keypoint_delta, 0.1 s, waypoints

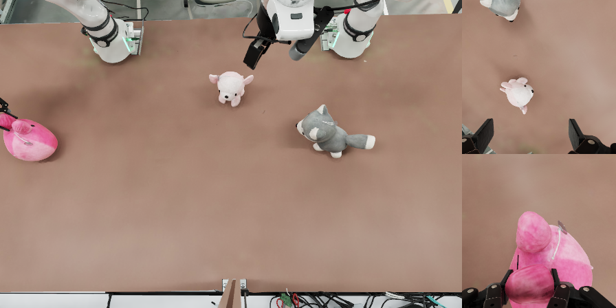R -823 879 442, 51 85 -16, -32 1 -95, 50. L 56 557 459, -17 98 12, -56 1 -83, 89. Camera 1041, -3 94 34, 100 3 0

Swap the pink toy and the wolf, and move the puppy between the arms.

R498507495489499462514497535 L499500500503500503499500495
